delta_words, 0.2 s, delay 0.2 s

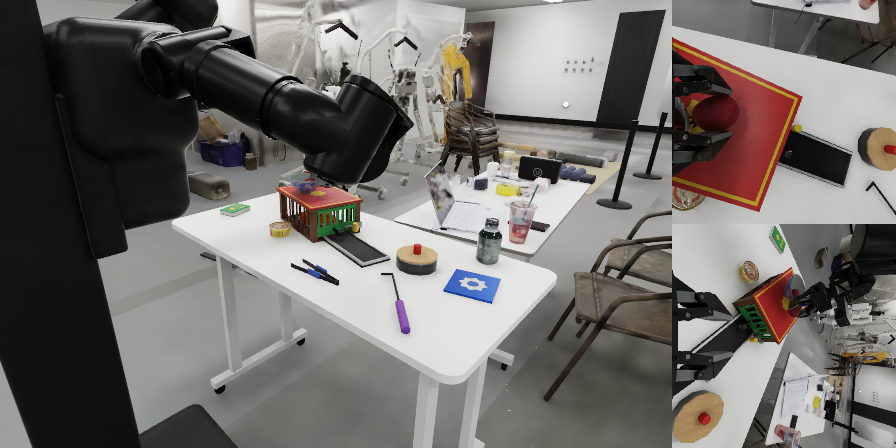R 7 281 1032, 16 51 85, 98 -1 -18, 38. L -31 364 1366, 29 95 -8, -60 12 -79, 44. Camera 542, 0 36 93, 100 0 0

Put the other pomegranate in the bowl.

R right 0 open 1 L left 1 up 6 near 8 tipnear 1 ccw 4 tipright 4 close 44
